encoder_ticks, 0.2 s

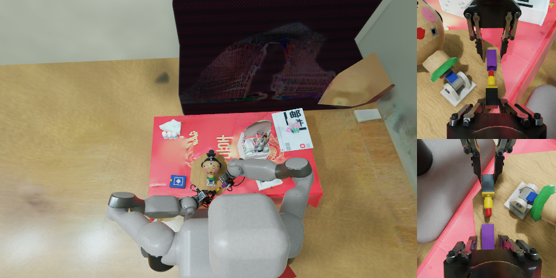R joints 3 60 -84 85 5 -18 -44, 346 -67 44, -10 15 -98, 82 57 0, 37. L joints 20 -46 80 -103 -56 11 -26, 289 17 51, 36 -49 -79, -82 -58 -1, 22. Camera 37 33 1491, 41 0 -91, -3 -100 -2
2085,2732,1088,3010,2100,1839,1543,37,2272,1523,2957,874,1410,2177,1756,22

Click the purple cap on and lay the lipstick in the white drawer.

2084,2734,1086,3009,2097,1835,1545,9,2272,1523,2957,874,1410,2177,1756,8
